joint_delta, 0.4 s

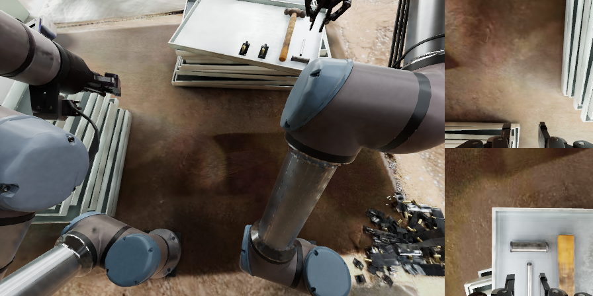R joints 77 -55 42 -77 -90 3, 738 -270 332, 0 0 -100, 27 96 0, 27. L joints 72 -126 113 -102 -80 -16, 375 306 401, 45 3 -89, -2 100 3, 31. Camera 75 0 750, 41 5 -91, 6 -100 -3

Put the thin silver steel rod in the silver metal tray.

R498495504500500498501 L500500500500500500501
